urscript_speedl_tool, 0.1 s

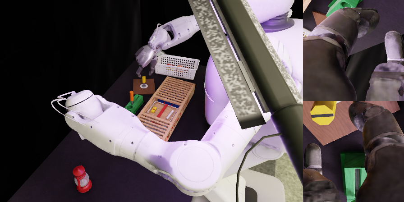R -33 704 1033, -7 97 22, 95 0 31, 43, tips -52 -68 201, -49 -121 201, -26 -77 96, -5 -81 91, 14 -87 80. L -198 585 580, 19 94 28, -83 0 55, 15, tips -40 83 193, -39 104 192, -22 72 103, -2 75 100, 16 82 88. Camera 804, 0 66 75, 100 -1 0

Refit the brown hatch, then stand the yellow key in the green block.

speedl(in_tool([0.011, 0.004, 0.003, 0.02, -0.01, 0.01]), a=5) # right
rq_move(129) # right
set_thumb([0.000, 0.000, 0.000]) # right
set_index([0.000, 0.000, 0.000]) # right
set_middle([0.000, 0.000, 0.000]) # right
set_ring([0.000, 0.000, 0.000]) # right
set_little([0.000, 0.000, 0.000]) # right
speedl(in_tool([0.000, 0.000, 0.000, 0.00, 0.00, 0.00]), a=5) # left
rq_move(209) # left
set_thumb([0.000, 0.000, 0.000]) # left
set_index([0.000, 0.000, 0.000]) # left
set_middle([0.000, 0.000, 0.000]) # left
set_ring([0.000, 0.000, 0.000]) # left
set_little([0.000, 0.000, 0.000]) # left
